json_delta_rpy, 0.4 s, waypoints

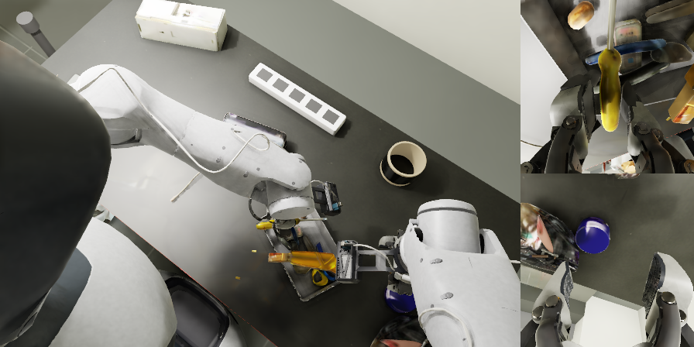R 387 -341 180, 0 0 -100, 86 51 0, 70. L 360 -109 54, 0 0 -100, -71 -70 0, 19. Camera 154 -204 961, 28 21 -94, 60 -80 0

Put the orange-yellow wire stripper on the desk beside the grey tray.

{"right": {"position": {"x": 0.2, "y": -0.1, "z": 0.0}, "grip": 0.57}, "left": {"position": {"x": 0.7, "y": -0.3, "z": 52.5}, "rotation": {"roll": -0.1, "pitch": -0.1, "yaw": -0.1}, "grip": 0.00}}
